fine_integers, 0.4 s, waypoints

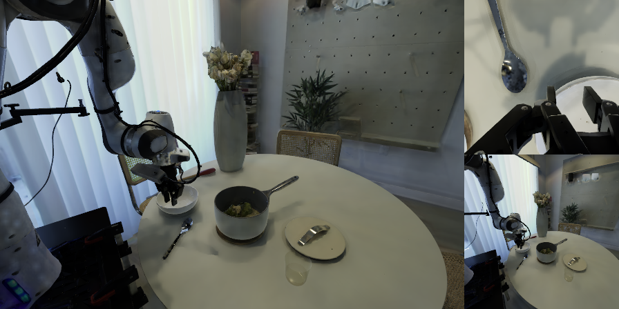R 409 148 99, -1 0 -100, -39 92 0, 31. Camera 190 -574 603, 53 75 -40, 81 -58 -1
40898,14806,9939,6158,-30699,-2,3055

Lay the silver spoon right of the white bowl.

37860,4640,8120,9848,-29813,-45,4163
